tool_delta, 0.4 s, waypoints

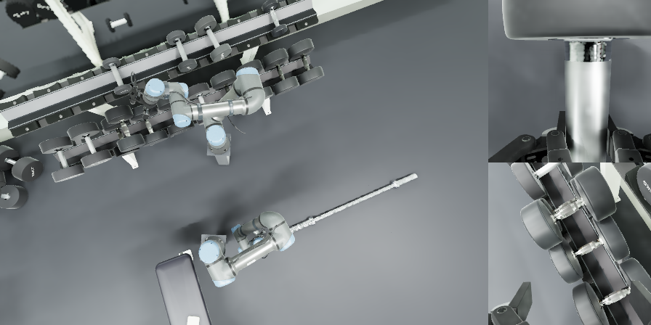R -547 1345 596, -49 87 4, 5 -2 100, 88. L 132 2197 -132, 10 99 13, -60 16 -78, 33. Camera 2266, 0 98 21, 100 0 0

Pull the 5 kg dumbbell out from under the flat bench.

R500500500 L500501511500500500467
